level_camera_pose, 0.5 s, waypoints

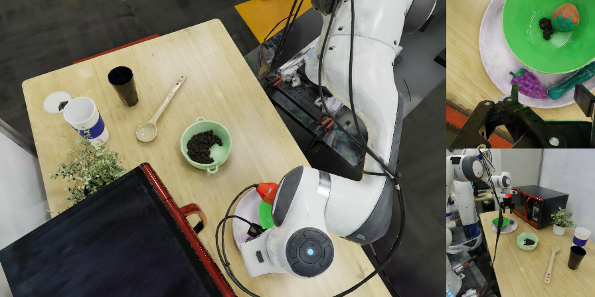R 115 825 165, -2 97 25, 89 13 -44, 71. Camera 940, -1 89 45, 100 1 0
R529706291498597525589513456071

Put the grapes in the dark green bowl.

R523709287493595530593517468071
